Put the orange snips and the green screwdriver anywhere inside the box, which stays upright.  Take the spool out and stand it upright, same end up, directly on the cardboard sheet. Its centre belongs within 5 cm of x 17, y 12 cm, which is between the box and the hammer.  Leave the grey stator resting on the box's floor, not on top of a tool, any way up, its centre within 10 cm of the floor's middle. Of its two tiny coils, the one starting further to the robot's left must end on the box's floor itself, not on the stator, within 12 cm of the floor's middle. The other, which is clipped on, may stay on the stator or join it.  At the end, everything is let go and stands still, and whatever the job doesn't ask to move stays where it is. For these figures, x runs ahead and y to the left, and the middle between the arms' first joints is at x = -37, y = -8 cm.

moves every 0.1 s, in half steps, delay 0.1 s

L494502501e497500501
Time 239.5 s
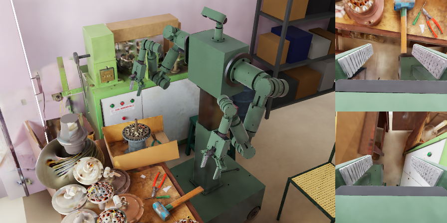C535 R448799736478596484443500582087e484785768 L553798548477596485445500584087e601781573

L483508503503496499500e493498503
L466514508506490499500e484496506
L449520511507486497500e477494509
L434526516508484498500e471492511
L423532521508482498500e468492515
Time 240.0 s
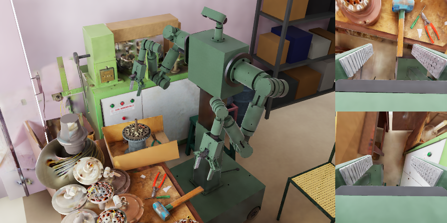C535 R448799736478596484443500582087e484785768 L543802550479597488438497579086e598780575

L418538525507478497500e464490517
L413542528505476496500e461486519
L411548532506476494500e456484519
L413550533503476495500e457482521
L413552536501476496500e456480523
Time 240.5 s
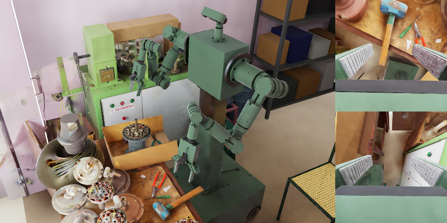C535 R448799736478596484443500582087e484785768 L520814557485598489422495562086e587776579

L418552539499478497500e458480523
L425550536497478498500e460478524
L434548533494480498500e460476524
L443544531494482498500e464476521
L449540526493484500500e467476521
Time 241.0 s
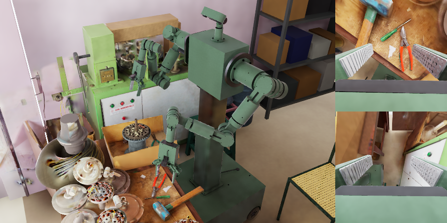C535 R448799736478596484443500582087e484785768 L499828566490598484410498544086e577771585

L457534521493486500500e469478520
L466530518493488500500e473480518
L474522514493490500500e481484514
L482516509494494501500e486488510
L489508505e494494506
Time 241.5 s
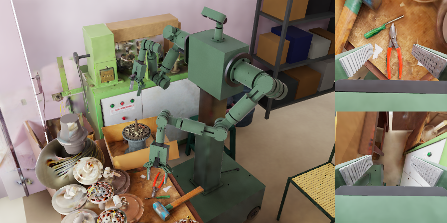C535 R448799736478596484443500582087e484785768 L489836571492597476406500533086e570766590

Le496498502
hold
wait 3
L497504493500498500492
L495510487500500500492
L494512484500500500484
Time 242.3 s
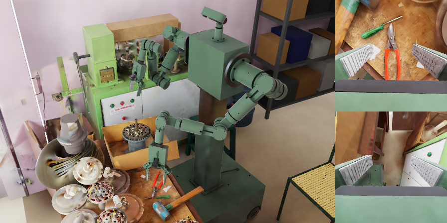C535 R448799736478596484443500582087e484785768 L488837571491596475405500532082e569765590

L495512482500500500484
L495510482500500500484
L495510482500500500485
L496518488500502500492
L497524493
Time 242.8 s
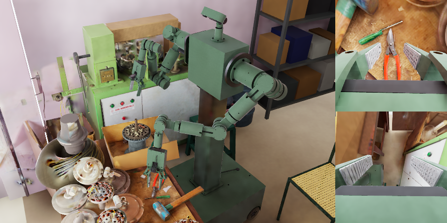C535 R448799736478596484443500582087e484785768 L486840566491596475405499533052e569764588

L499518497
L501514498
L502508501
L502506501
L500504500500500500492
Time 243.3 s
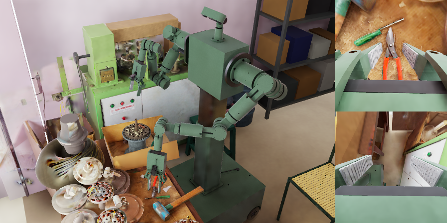C535 R448799736478596484443500582087e484785768 L486844566491597475406500533050e569764588

L500502500500500500492
L500500500500500500484
L501500498500500500484
L501500498501500498484
L502502501499500497484
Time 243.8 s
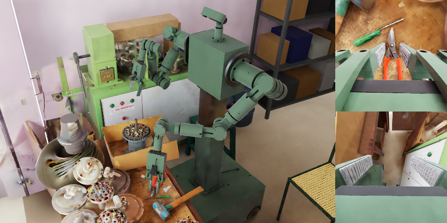C535 R448799736478596484443500582087e484785768 L485844566491597476406499533035e569764588

L502500501500500500492
L502500501500500500492
L500496500500500500492
L500490500
L500482500
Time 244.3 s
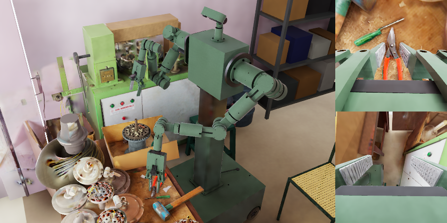C535 R448799736478596484443500582087e484785768 L486844566492597475406500533035e568763588

L500474500
L498484499
L500486500500508500490
L504478501500518500490
L506476502500522500490
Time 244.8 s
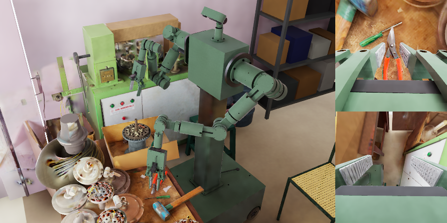C535 R448799736478596484443500582087e484785768 L486839566490597476407500537035e569764587

L508476503500524500490
L508474503500522500490
L506476502500522500490
L505474503499524502490
L508474503499522502490
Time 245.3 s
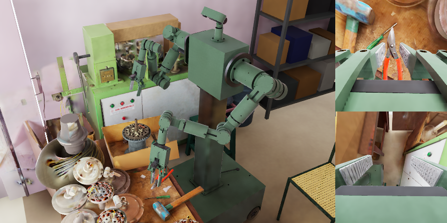C535 R448799736478596484443500582087e484785768 L488832567485597479418500557034e573766583

L504488501500512500490
hold
hold
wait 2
L494494516502506501490e499500504
L480478554504520505490e496504517
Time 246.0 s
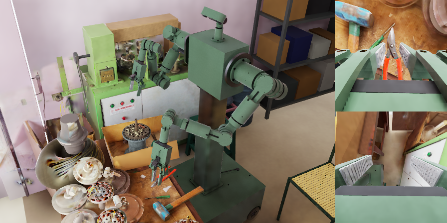C535 R448799736478596484443500582087e484785768 L489830567483597480423500564034e574768582

L465456602509536511490e494508534
L457434642513550516490e492510548
L459412668513560521490e490510558
L465392677513566528490e491508564
L477380670512564532490e492506565
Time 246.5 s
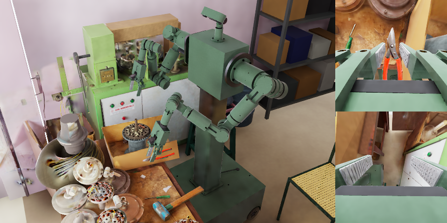C535 R448799736478596484443500582087e484785768 L479812601465593500459484590034e573769593

L489370659511560534490e493502568
L500372635508554534490e495498562
L508388607506544533490e497498551
L511416573505532525490e499498538
L508448542503518514490e496496524
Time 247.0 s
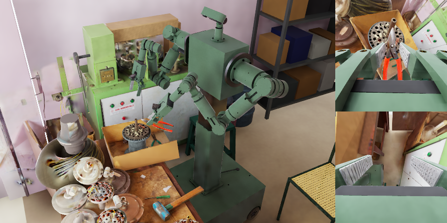C535 R448799736478596484443500582087e484785768 L478780637445578530515474595034e572770608

L502480516501506506490e499498509
L501496503
hold
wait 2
L499506504498504499490e500500500
L498522521491512499490e499500502
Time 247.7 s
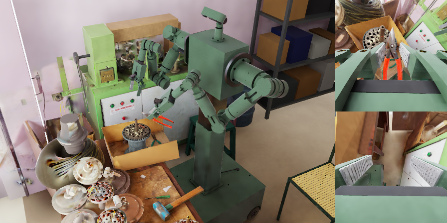C535 R448799736478596484443500582087e484785768 L479776641444576534522474594034e571770611

L496544538484524499490e499498504
L497566551479536495490e497498508
L501582559475542495490e496496509
L507594565473548497490e497498508
L516610566473554494490e496496509
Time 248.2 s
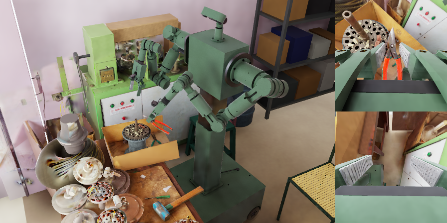C535 R448799736478596484443500582087e484785768 L479792653457583534550491586034e570769612

L525618560473554494490e495494511
L532620553475556495490e496496509
L540620541477554492490e495494511
L541612532480550491490e495492511
L539596521483544493490e496494509
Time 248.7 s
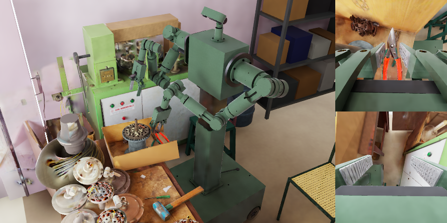C535 R448799736478596484443500582087e484785768 L487824667479593530587503549034e569768615

L537580510486536495490e498496506
L528558505491526496490e499498504
L516534501495514497490e498498503
L506510502e499498502
hold
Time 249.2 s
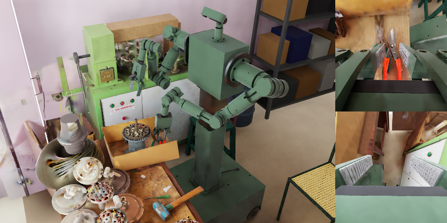C535 R448799736478596484443500582087e484785768 L494840670490596525597503526034e569767616

hold
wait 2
L500500500500500500514
L500500500500500500511
L500500500500500500509
hold
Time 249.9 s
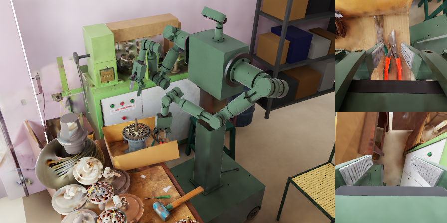C535 R448799736478596484443500582087e484785768 L494840670490596525597504526043e569767616

hold
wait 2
L500490500
L500478500
L497474501
L497472501
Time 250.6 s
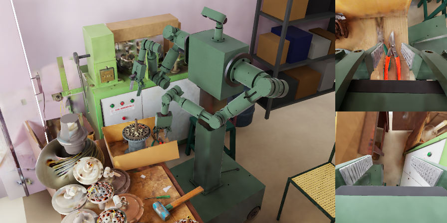C535 R448799736478596484443500582087e484785768 L494838670490596525597503525043e568767616

L500470500
L500482500e501498513
L497496501e503500514
hold
hold
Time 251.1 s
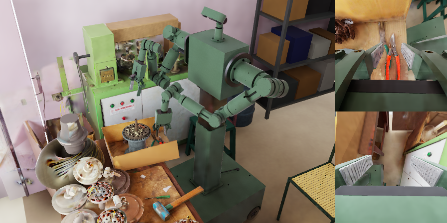C535 R448799736478596484443500582087e484785768 L494833670490596525597503526043e568766617

hold
L502490482499494497500e498500492
L507462440502476489500e493498464
L512426390504458483500e487492433
L516396359505450482500e485484415
L520384352503452485500e485478411
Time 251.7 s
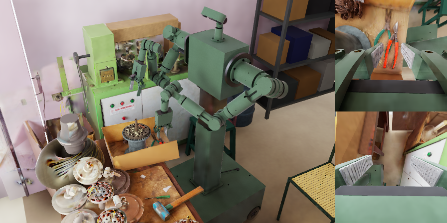C535 R448799736478596484443500582087e484785768 L497821653494597525588493547043e566765609

L520394371501460491500e489476423
L513430417499476497500e495484451
L505474467500492500500e499492480
L502496494
hold
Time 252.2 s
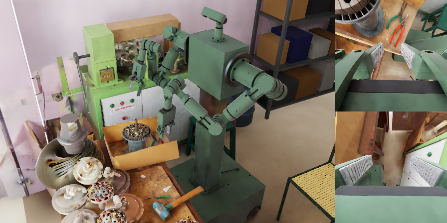C535 R448799736478596484443500582087e484785768 L500803631494597525574488567043e566761593

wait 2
L485520468500482500500e511510488
L458570376502440501500e541536458
L453622258497402505500e579560430
L487640180487388505500e601564421
L513580309490438501500e559532455
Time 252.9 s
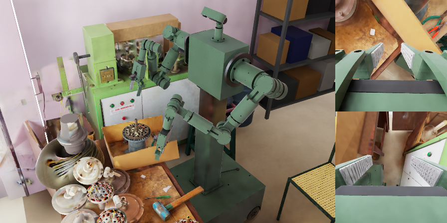C535 R448799736478596484443500582087e484785768 L492821593479597515529491595043e575769585

L534558325488450504500e556524463
L534552318487448505500e557524466
L527528410493476500500e527510482
L503504488
hold
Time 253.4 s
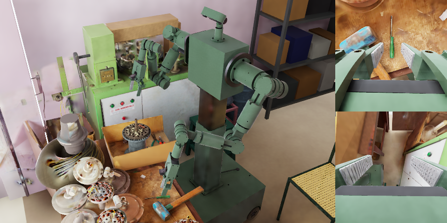C535 R448799736478596484443500582087e484785768 L498834555474597497490500599043e588775576

hold
hold
L500508500500500500491
L501518498500498500491
L501524498500498500493
L500528500
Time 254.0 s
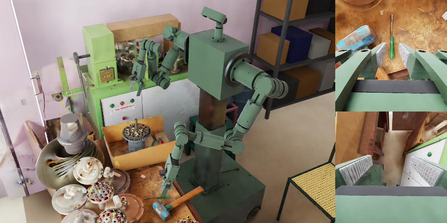C535 R448799736478596484443500582087e484785768 L498836555474596497489500599032e589776576

L503522499
L503522499
L500526500
L500516500
L500508500
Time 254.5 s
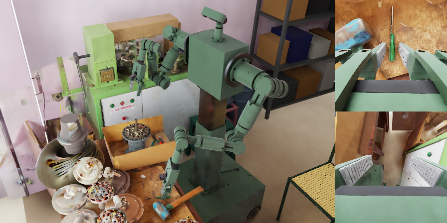C535 R448799736478596484443500582087e484785768 L498843555474596497489500599032e590777577

L500508500
L500506500500500500476
L500502500500500500476
L500500500500500500484
L500500500500500500494
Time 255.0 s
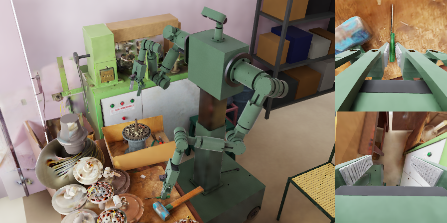C535 R448799736478596484443500582087e484785768 L498844555474596497489500599015e590777577

L500500500500500500494
L500500500500500500494
L500494500
L500490500
L500482500
L500474500
L498482499
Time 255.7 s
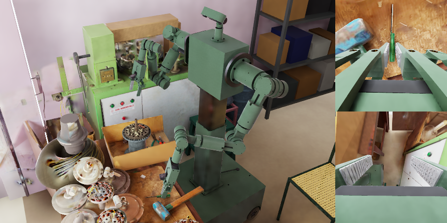C535 R448799736478596484443500582087e484785768 L498841555474597497489500599015e590777576

L498482499
L500476500
L499484502
L499484502
L500476500
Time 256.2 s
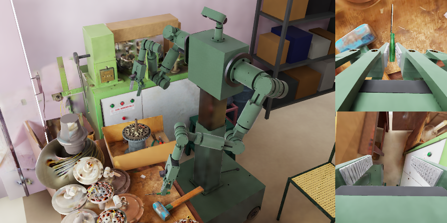C535 R448799736478596484443500582087e484785768 L498836555474597497489500599015e589776576

L498472499
L498478499
L498490499
hold
hold
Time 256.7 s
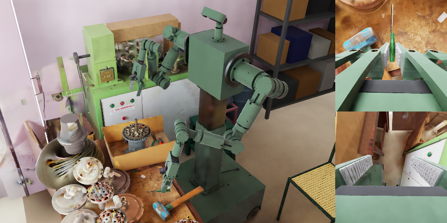C535 R448799736478596484443500582087e484785768 L498832555474596497489500599015e587774576

hold
L489482538502508501490e490496508
L468436633507530504490e467490524
L463382731510556507490e445480542
L490350773508574510490e431470555
L528346763502580511490e434466559
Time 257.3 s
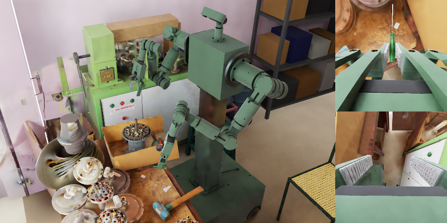C535 R448799736478596484443500582087e484785768 L494813591472595510520495598015e580772581

L553374704498570511490e444466554
L543422618494544508490e467478535
L517470543498516503490e487490513
L502494508
hold
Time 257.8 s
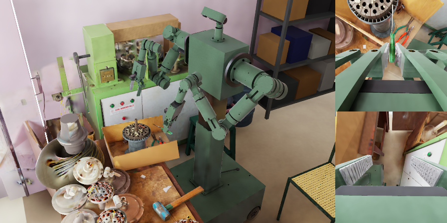C535 R448799736478596484443500582087e484785768 L502791627473594521558499581015e569766591

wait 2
L494510508500504500490e501502503
L479536527497514501490e504506512
L462568549496524502490e503512524
L452598567493532503490e506516533
L452622574491540503490e508516539
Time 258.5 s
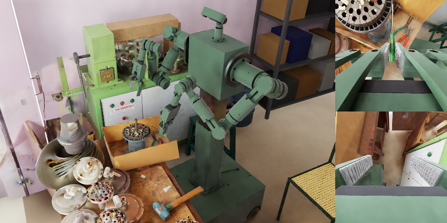C535 R448799736478596484443500582087e484785768 L495802635475594522569502572015e570767595

L462632571488544507490e509516540
L470634566486544507490e509514540
L482620555487540505490e506510538
L490596539489532505490e507508529
L496556524492520504490e505506518
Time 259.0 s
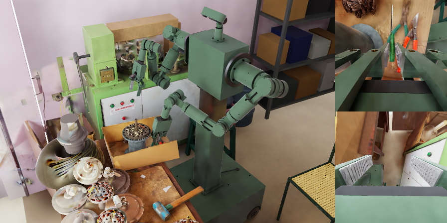C535 R448799736478596484443500582087e484785768 L486835652477595521591513539015e572771604

L502520508497508501490e503502507
L502504501
hold
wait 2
L500500500499500502514
L500500500499500502513
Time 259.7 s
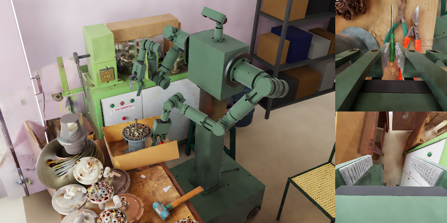C535 R448799736478596484443500582087e484785768 L486840654477595520593515533015e572771606

L502500501500500500511
hold
hold
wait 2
L502490497
L505480496
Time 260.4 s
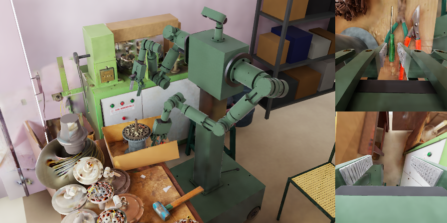C535 R448799736478596484443500582087e484785768 L486840654477595520593515533025e573772607

L505474496
L506472494e507506519
L504474493e508506524
L503484502
L502494501
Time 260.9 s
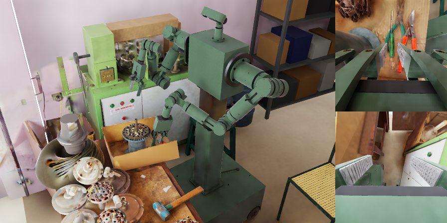C535 R448799736478596484443500582087e484785768 L488833652477595520593515533025e573772609

hold
hold
hold
L501492498501498498500e500500500
L507472497506494499500e502500501
L512444493510488499500e504504501
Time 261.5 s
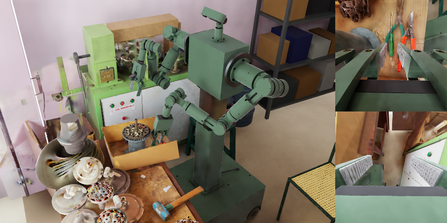C535 R448799736478596484443500582087e484785768 L488831652477595520593515535025e573772609

L522424486511482498500e506504502
L532408478513478499500e506506502
L540404469514474497500e508506503
L547408459514474497500e507506504
L552416455514474500500e509508504
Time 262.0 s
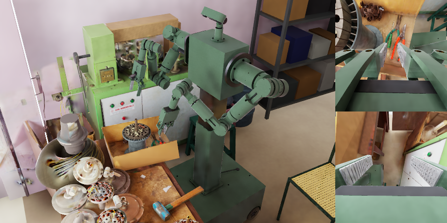C535 R448799736478596484443500582087e484785768 L497809645475593526584507554025e575774610

L555430455513476499500e509508504
L550444459511480498500e505504503
L538460468508484498500e503504502
L523480480504490501500e504504501
L507492493e503502499
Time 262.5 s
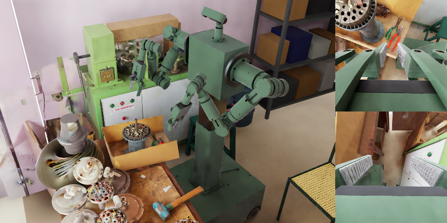C535 R448799736478596484443500582087e484785768 L510793635471591530572501569025e577775610

hold
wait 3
R499500497e501500498
R498500492498506499500e499500494
R498500482495512497500e498498489
R497500472493514493500e498498482
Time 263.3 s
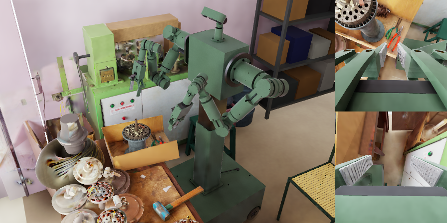C535 R448800735478596484446502584087e484785767 L510793635470591530572500570025e577775610

R497500464491518492500e497496476
R497500457490524491500e498496474
R496500452489528488500e497494469
R496498445488530485500e496492463
R499496437487534484500e497490462
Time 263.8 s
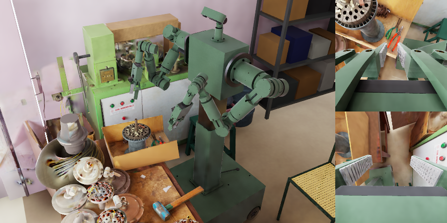C535 R447800724483596479467514593087e483784760 L510793635470591530571500570025e577775610

R500496432487536484500e499488458
R500496428488536482500e499486456
R503492425487538479500e497484454
R507490422488540478500e498482453
R509490422490540476500e500480454
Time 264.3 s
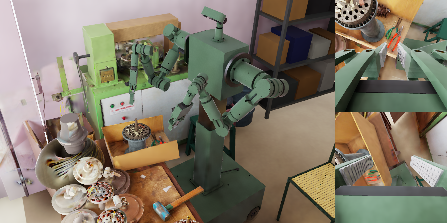C535 R448798705492596472506528596087e482780749 L510793635470591530571500570025e577775610

R512488421491538477500e501480452
R513488420492538476500e502478453
R518486420492538476500e503478456
R521484422495538475500e505476457
R523486426497536476500e505476457
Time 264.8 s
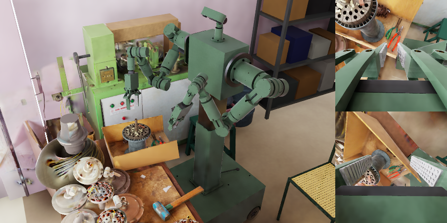C535 R452795683502594466548529583087e483775737 L510793635470591530571500570025e577775610

R525484427497534476500e505476460
R526484433498532477500e506476463
R526484436500530478500e507476464
R527486441502528479500e508476467
R526486447502524482500e507478471
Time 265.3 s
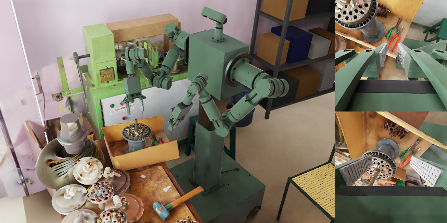C535 R459791665511592463577515562087e485768727 L510793635470591530571500570025e577775610

R524488454501522484500e507480476
R524490461503520485500e506484480
R522490467502516487500e505484482
R515492474501512491500e505488486
R512496482502508494500e502490489
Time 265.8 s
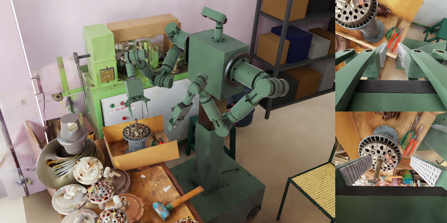C535 R465789654517591462589503546087e486764721 L510793635470591530571500570025e577775610

R507496490501504496500e502494494
R502498497e499496497
hold
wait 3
R502502497500498500460
R502504494500494500460
